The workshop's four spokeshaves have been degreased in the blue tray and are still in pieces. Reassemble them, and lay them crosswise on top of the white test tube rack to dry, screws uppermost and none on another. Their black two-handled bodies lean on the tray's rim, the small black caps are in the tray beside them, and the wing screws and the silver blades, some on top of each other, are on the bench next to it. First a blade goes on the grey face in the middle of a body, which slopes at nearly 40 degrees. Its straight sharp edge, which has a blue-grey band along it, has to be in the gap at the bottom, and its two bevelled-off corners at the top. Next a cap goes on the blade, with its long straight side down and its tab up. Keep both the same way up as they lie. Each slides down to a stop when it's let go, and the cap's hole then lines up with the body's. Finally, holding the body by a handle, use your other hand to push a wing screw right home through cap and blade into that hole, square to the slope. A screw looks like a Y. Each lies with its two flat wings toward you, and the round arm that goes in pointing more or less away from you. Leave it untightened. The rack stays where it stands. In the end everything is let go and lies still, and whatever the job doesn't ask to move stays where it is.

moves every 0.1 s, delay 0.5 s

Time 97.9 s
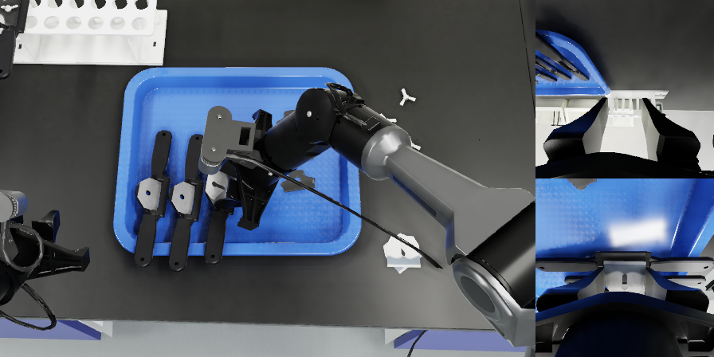C569 R485702325443582495490487401044 L431684308510567573401504510038

hold
hold
hold
hold
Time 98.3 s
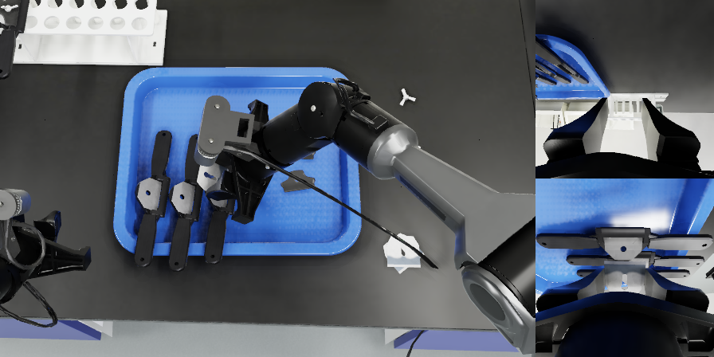C569 R483696325439579498489489401044 L431686309510569572401503510038

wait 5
R500508499
R500513499
R500515499500499499500
R499516500
R499517501
R499518500
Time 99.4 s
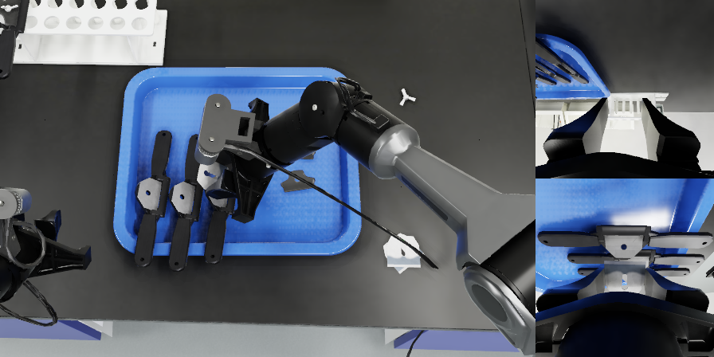C569 R483696325439579498489489401044 L431686309510569572401503511038

R498518500
R497517499
R495516499
R496514498
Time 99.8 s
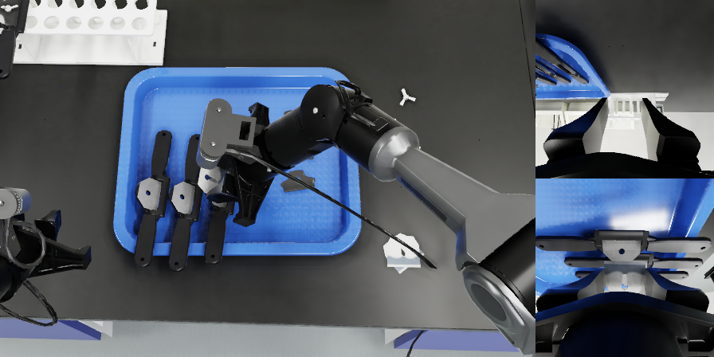C569 R483697325439579497490489401044 L431686309510569572401503511038

R497512498
R498510498
R499509498
R499509498
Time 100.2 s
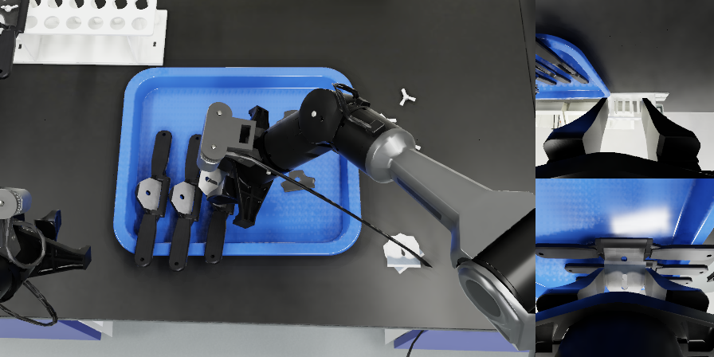C569 R483700325439579498489489401044 L431686309510569572401503511038

R499509498
R499507498
R500505499
R500502499
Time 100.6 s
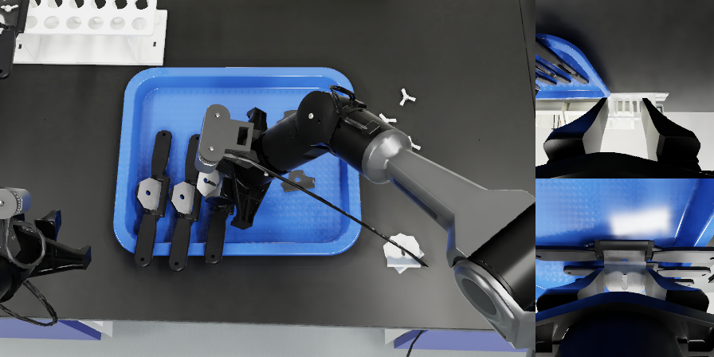C569 R482701325439579498489489401044 L431686309510569572401503511038

hold
hold
R500501500499500500514
R500501500499500500508
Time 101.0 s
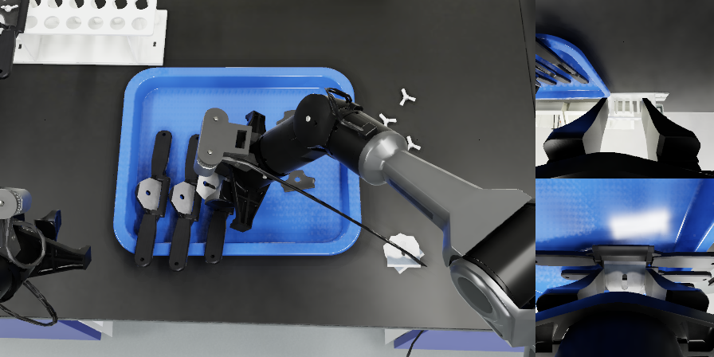C569 R482703324439579497490489401044 L431686309510569572401503511038

hold
hold
R503489502
R507480503500502500500
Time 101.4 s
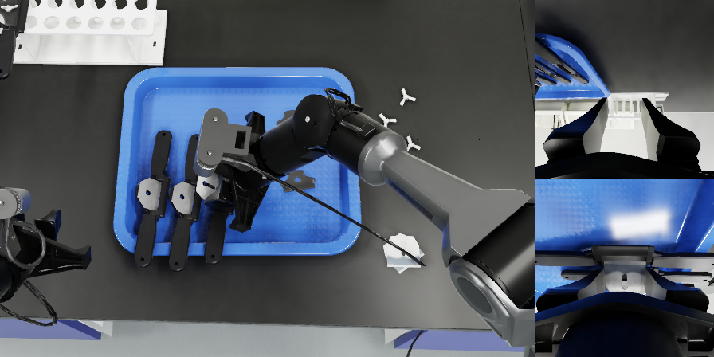C569 R482703324439579497490489401047 L431686309510569572401503511038

R511476509500509498500
R514472514499515496500
R514477519499520496500
R514484522499522495500
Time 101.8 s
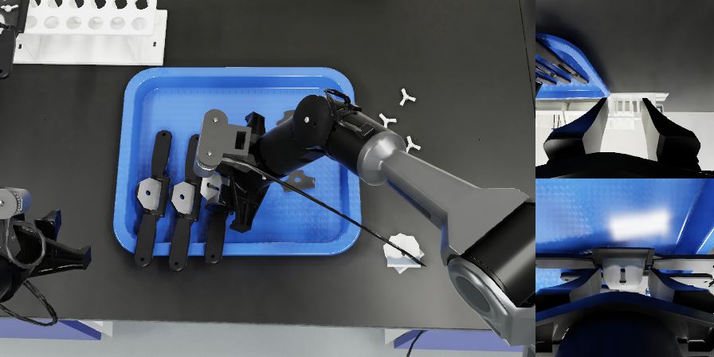C569 R482704324440580497490488401053 L431686309510569572401503511038

R515490524499522495500
R514491528500523495500
R514491530501523495500
R514491531502524495500
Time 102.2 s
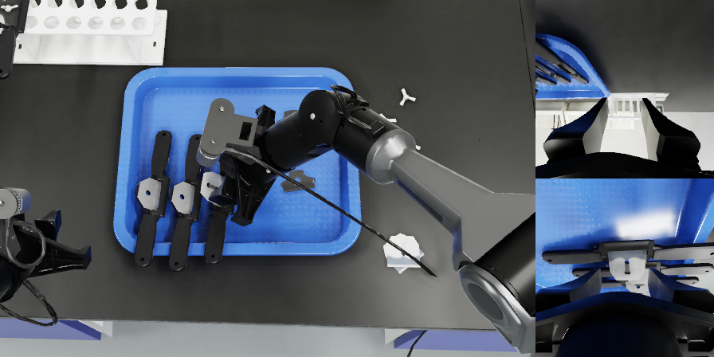C569 R485700326442582501479487403053 L431686309510569572401503511038

R515492532502524495500
R515494532502524495500
R514496532502523495505
R515498531502523494505
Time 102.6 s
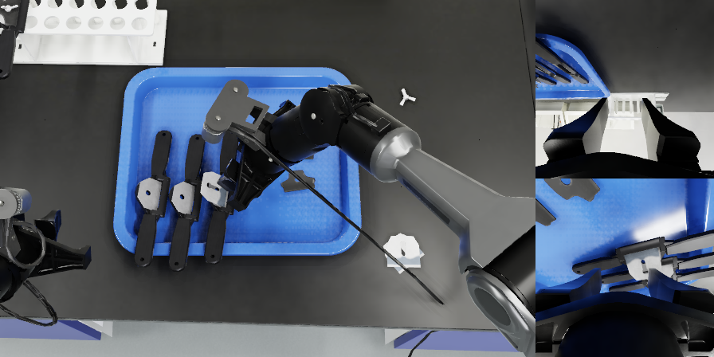C569 R489699331450586509456484412053 L431686309510569572401503511038

R516499530502523494500
R516499529502523494500
R516499529502522493500
R516498529502521493500
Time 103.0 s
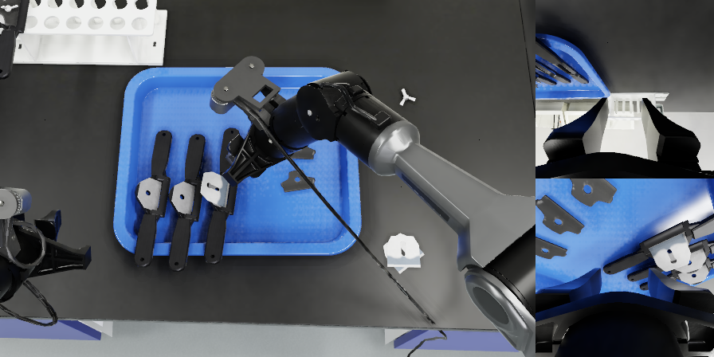C569 R493698338460590519434486427054 L431686309510569572401503511038

R512496523503514495500
R511495522504513495500
R511494522504512495500
R512494523504512495500
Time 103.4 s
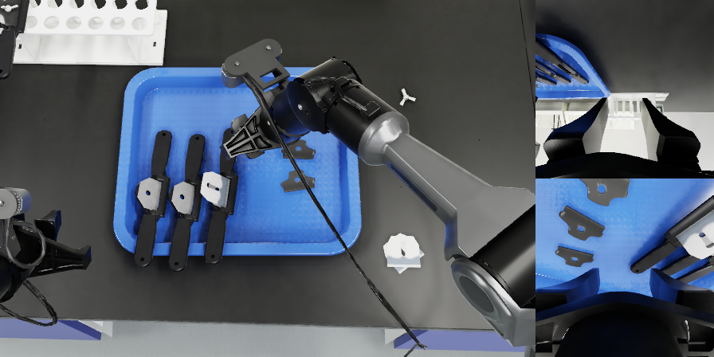C569 R498700345472593525416489447057 L431686309510569572401503511038

R511493519505509495500
R511493518505508496500
R511492519505508496500
R511492520505508495500
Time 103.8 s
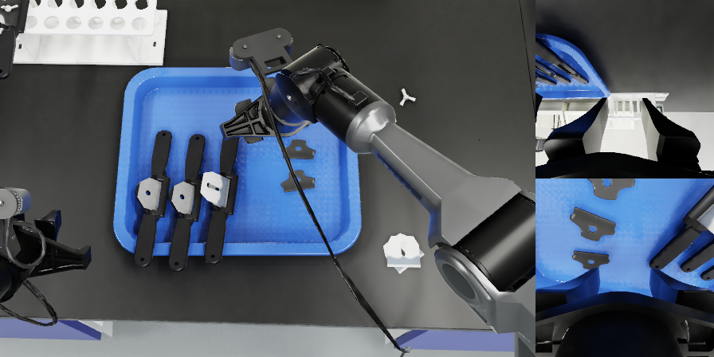C569 R500702350482595526407492464057 L431686309510569572401503511038

R513492520505508495500
R513492519505507495500
R512491517506505496500
R510490515506503496500
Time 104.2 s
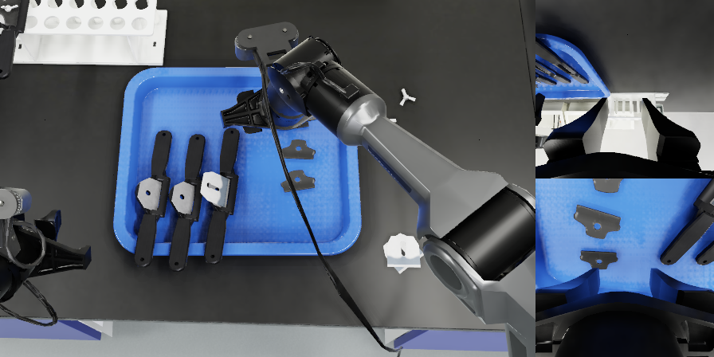C569 R502703352487596526404494474057 L431686309510569572401503511038

R509489514507501497500
R509488513507500497500
R508489513507500497500
R509489513507500497500
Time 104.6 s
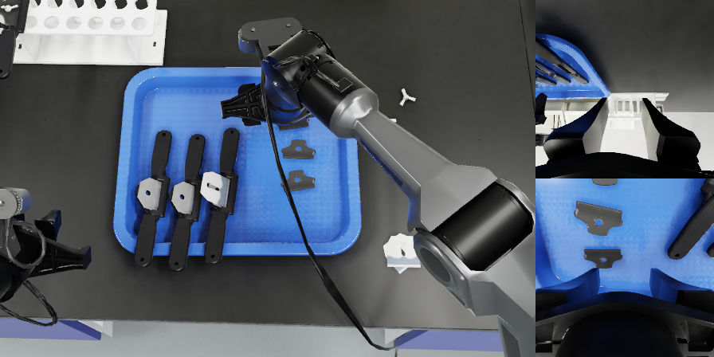C569 R503704354492596525402496482057 L431686309510569572401503511038

R507489512506500498500
R504490509505500499500
R501491506503500500500
R499493503
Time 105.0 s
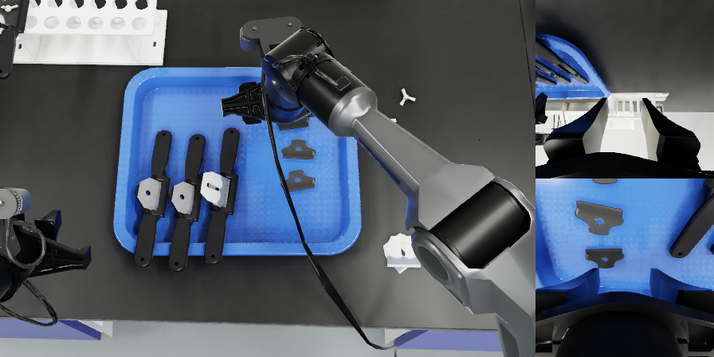C569 R503704355493596525401497484057 L431686309510569572401503511038

R499496502
hold
hold
hold
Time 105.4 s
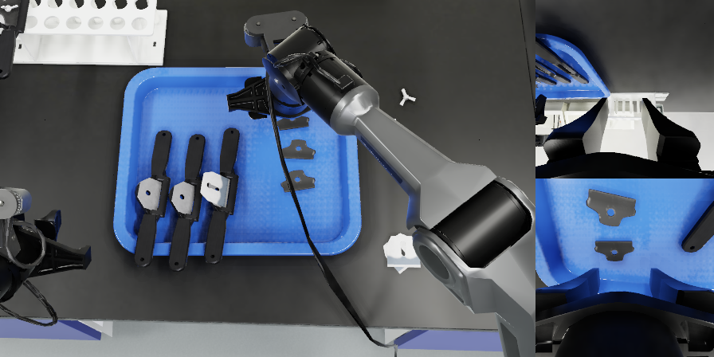C569 R506703357496596529401501484057 L431686309510569572401503511038

R504507495496500499500
R508514491492500498500
R508514490491500498500
R508518488490499498500
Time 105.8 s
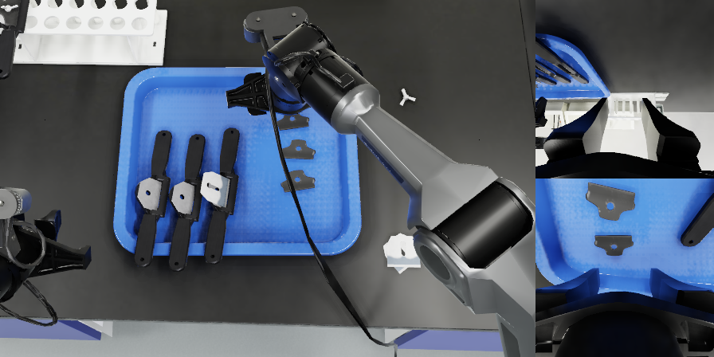C569 R505701358495595530401500484057 L431686309510569572401503511038

R507521487490499498500
R506522487490499498500
R506523488491500498500
R505524489492500498500
R504522490493500498500
R502521491494500498500
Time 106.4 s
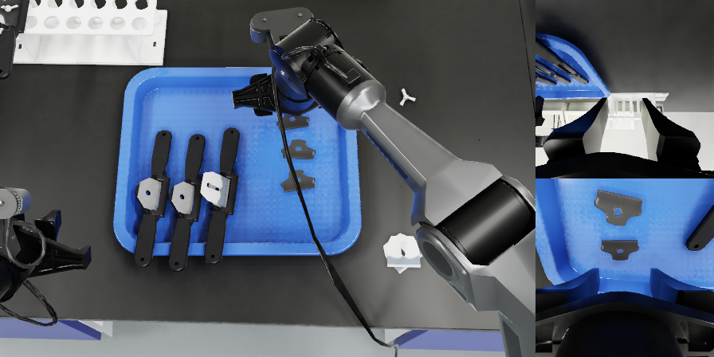C569 R508702357496596526401500484057 L431686309510569572401503511038

R501520492494499498500
R501520492495499499500
R500519493495499499500
R500517493496500499500
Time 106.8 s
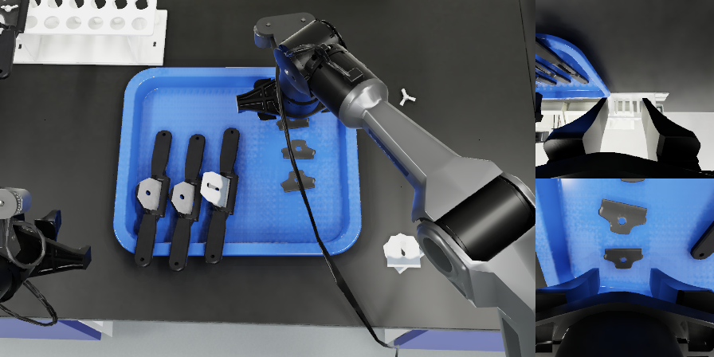C569 R509705356496597522401500484057 L431686309510569572401503511038

R500515494496500499500
R500514494496500500500
R500513493496500499500
R501513493496500499500
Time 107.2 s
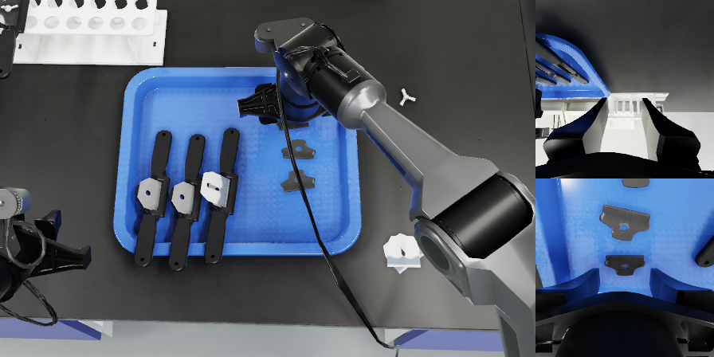C569 R509707355497598520401501484057 L431686309510569572401503511038

R501513493496500499500
R500511494496500499500
R500507496
R500503497
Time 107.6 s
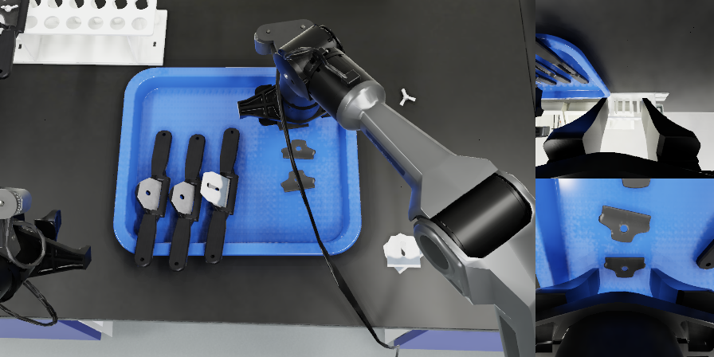C569 R509708355497598520401500484057 L431686309510569572401503511038

R500501498
R500502498
R500501498
R500501498
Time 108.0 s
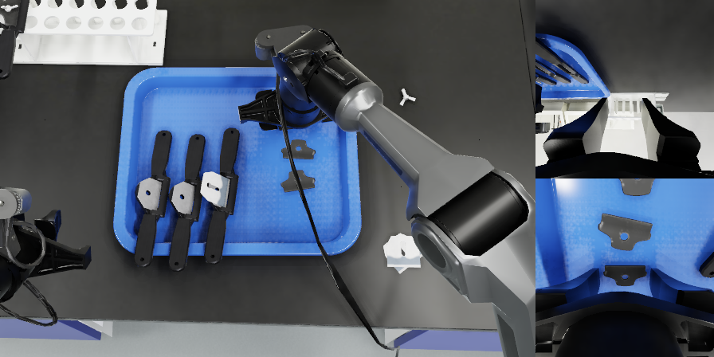C569 R510711354498598518401501484057 L431686309510569572401503511038

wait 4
R500501499500500500481
R500501499500500500481
R500501500500500500490
R500502500500500500495
R498491499501498501500
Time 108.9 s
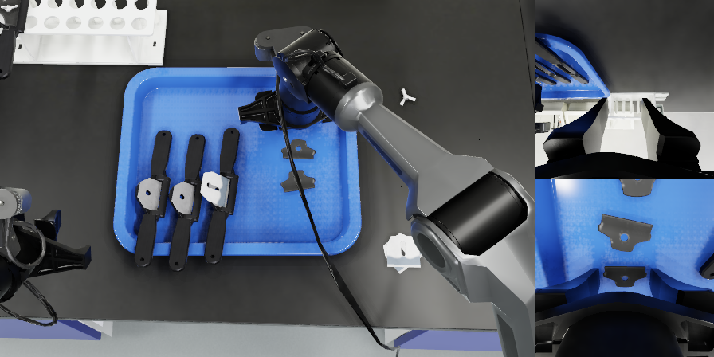C569 R510711354498598518401501483057 L431685309510569572401503511038

R497482498501496502500
R492478492504490505506
R487475488506484508500
R483474488510480511500
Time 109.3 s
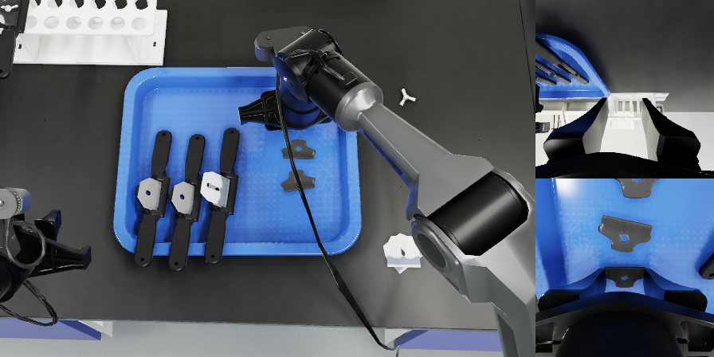C569 R510711354498598517401501483042 L431685309510569572401503511038

R480476491512479512500
R480479491512479513500
R479480491512479513500
R479480491512479513500
R478480491512479513500
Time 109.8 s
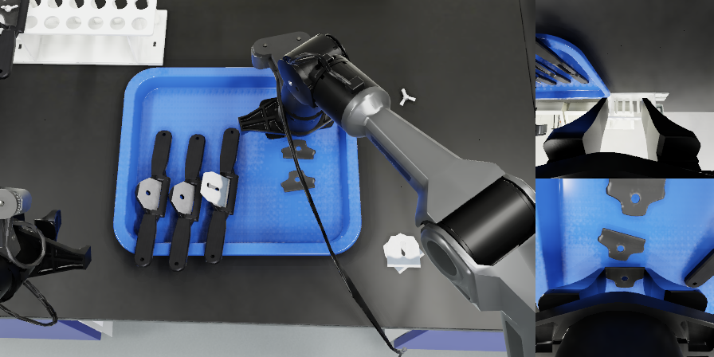C569 R508708349492598516404497473042 L431685309510569572401503511038

R478480491512479514500
R478481491512479514500
R478481492512480514500
R479482492512481514500
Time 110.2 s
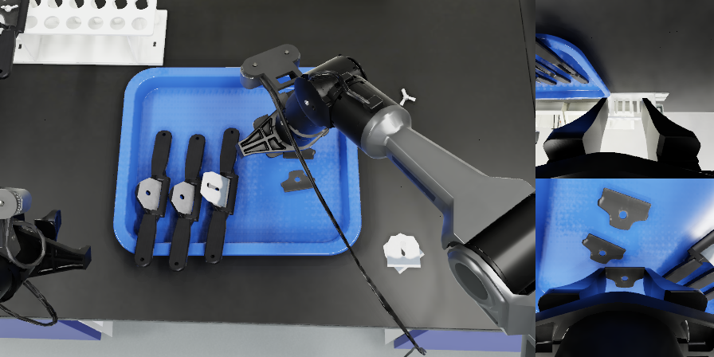C569 R504705344477595519414489451042 L431685309510569572401503511038

R480482493511482514500
R481483492511482514500
R481484492510482514500
R482485492510482514500
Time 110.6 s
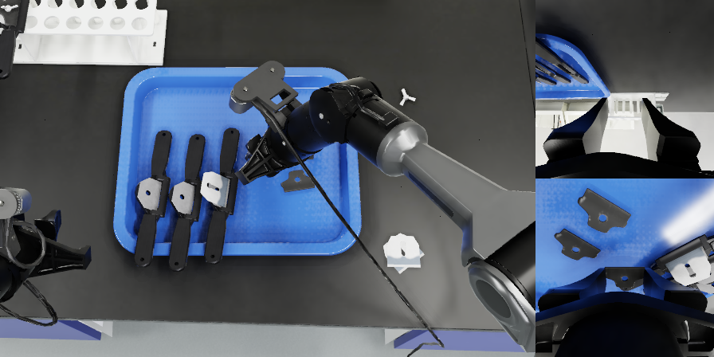C569 R498703337460590517431483430042 L431685309510569572401503511038

R487486497507489511500
R488487496506490510500
R488489495504491510500
R488490494504490510500
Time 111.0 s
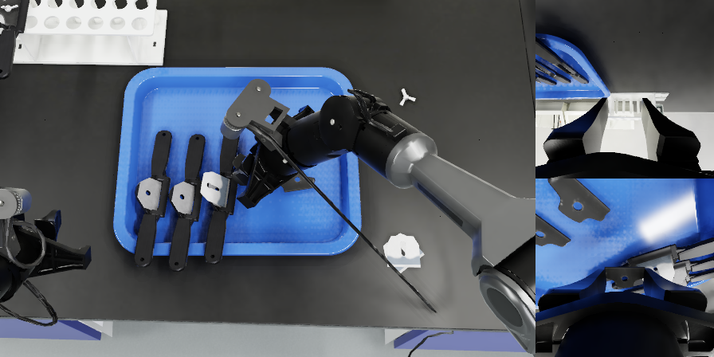C569 R492702331446583512453481414042 L431685309510569572401503511038

R491491496502493508500
R492494495501494507500
R492496494500494507500
R491498493499493507500
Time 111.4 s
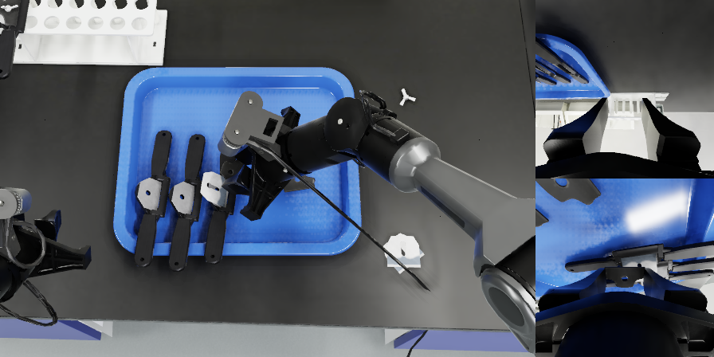C569 R488700329436577508469485406042 L431685309510569572401503511038

R491498493499492507500
R491498493499493507500
R493496495498496506500
R494495497497498505500
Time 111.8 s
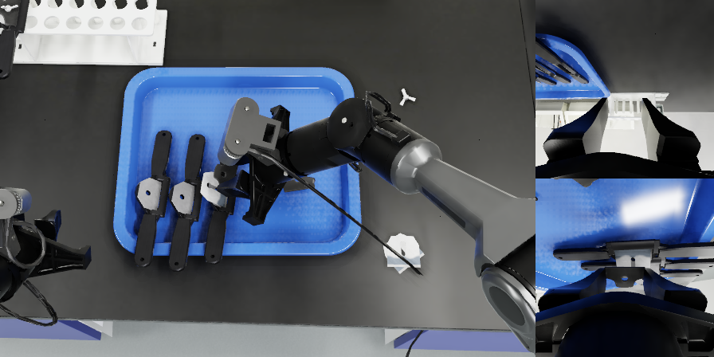C569 R486699327432573506480489403042 L431685309510569572401503511038

R495494497496500505500
R496494497496500505500
R496493498496500504500
R496493498496500504500
